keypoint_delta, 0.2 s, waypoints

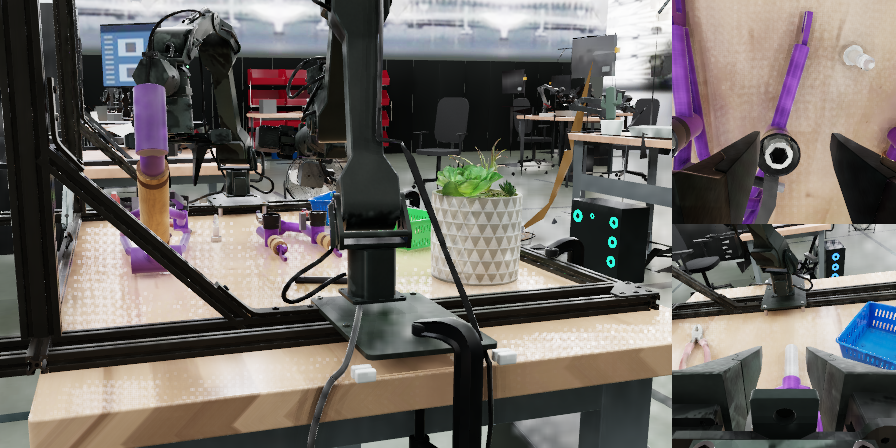R -74 93 1316, -37 23 90, 93 13 35, 32. L -278 145 1279, 7 99 -11, 93 -3 35, 40. Camera 269, 0 17 98, 100 0 0

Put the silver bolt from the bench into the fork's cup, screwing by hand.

R500500500496499499504501502 L547528523480503544492500504
